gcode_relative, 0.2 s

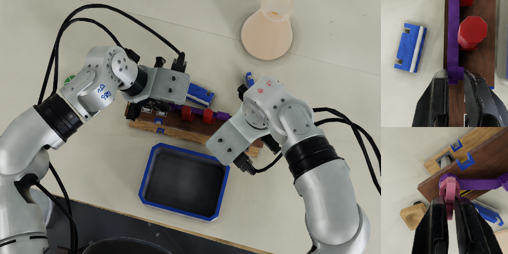R 323 -102 113, -1 1 -100, 59 80 0, 7. L 346 49 92, -2 -50 -87, -100 3 0, 12. Camera 102 -44 918, 25 6 -97, 22 -98 0

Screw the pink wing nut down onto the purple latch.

T1 G91 G1 X0.0 Y0.5 Z0.2 A4.0 B4.6 C-11.0 S6.7
T2 G91 G1 X0.0 Y0.0 Z-0.6 A0.0 B0.0 C0.0 S0.0
